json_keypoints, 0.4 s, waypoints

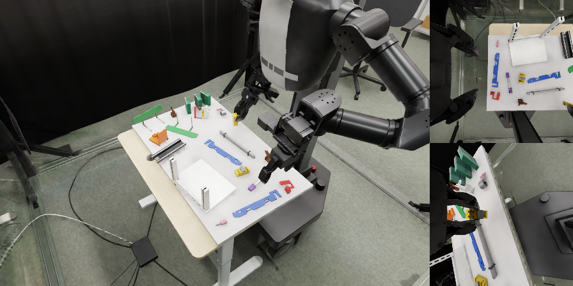R 88 -204 69, 43 -15 -89, 36 93 2, 28. L 279 257 203, 0 -14 -99, -100 0 0, 92. Camera 788 645 964, -40 -59 -70, -83 56 0
{"right": {"points": [36.8, -186.0, 176.4, 79.7, -226.1, 69.0, 96.7, -181.3, 69.8]}, "left": {"points": [279.3, 273.8, 321.4, 223.2, 257.5, 202.5, 335.6, 257.0, 202.6]}}

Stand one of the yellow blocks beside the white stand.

{"right": {"points": [129.1, -184.9, 199.2, 162.6, -172.9, 84.2, 172.8, -156.9, 90.6]}, "left": {"points": [279.3, 273.8, 321.3, 223.2, 257.4, 202.4, 335.6, 257.0, 202.5]}}
